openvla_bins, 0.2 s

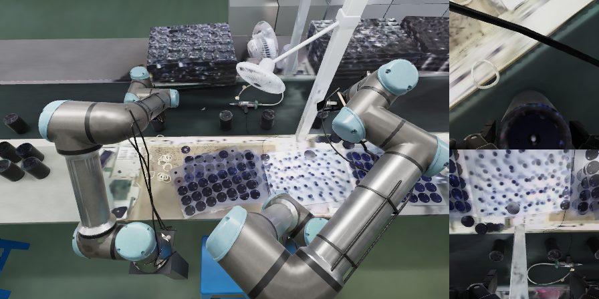R 373 -131 815, 0 8 100, -100 -1 0, 88. L -369 -163 1292, 1 55 84, -81 -49 33, 87. Camera 1039, 0 -54 -84

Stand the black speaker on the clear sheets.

128 128 128 128 128 128 255 128 128 129 128 128 128 243
